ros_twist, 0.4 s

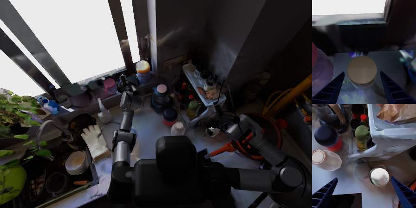R 349 -309 311, 57 17 -81, 30 -95 1, 103. L 724 263 214, 82 27 -50, 31 -95 0, 71. Camera -88 41 1352, 48 0 -88, -5 -100 -2

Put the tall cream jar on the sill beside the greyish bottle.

right_twist: {linear: {x: 0.000, y: 0.000, z: 0.000}, angular: {x: 0.00, y: 0.00, z: 0.00}}
right_gripper: {position: 0.103}
left_twist: {linear: {x: -0.120, y: -0.062, z: 0.034}, angular: {x: 0.02, y: -0.03, z: -0.24}}
left_gripper: {position: 0.072}
